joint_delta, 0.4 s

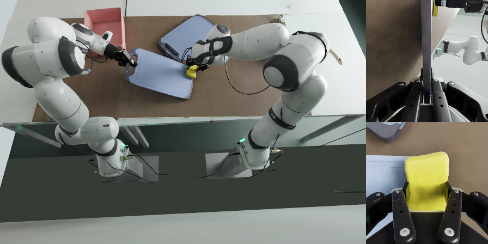R joints 35 5 -1 -137 36 153 14, 435 -72 43, 5 37 -93, -15 -91 -37, 51. L joints 0 6 3 -129 -53 88 48, 407 251 139, -36 -85 -40, -6 -40 91, 8. Camera -289 23 1041, 36 -2 -93, -4 -100 1

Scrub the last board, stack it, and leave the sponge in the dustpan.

R517564506548506518506460 L499501499500501500500492
